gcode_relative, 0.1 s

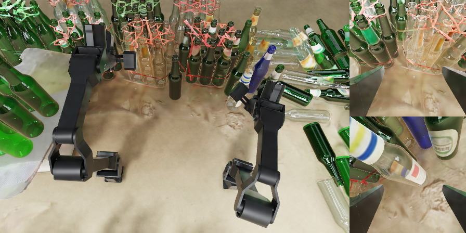R 282 -270 159, 71 4 -70, -43 -76 -48, 86. L 354 234 281, 75 1 -67, 2 -100 0, 85. Camera -174 -3 853, 47 1 -88, 5 -100 2

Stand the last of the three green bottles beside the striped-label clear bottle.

T1 G91 G1 X-4.0 Y-0.7 Z3.1 A2.8 B2.4 C-1.6 S86.0
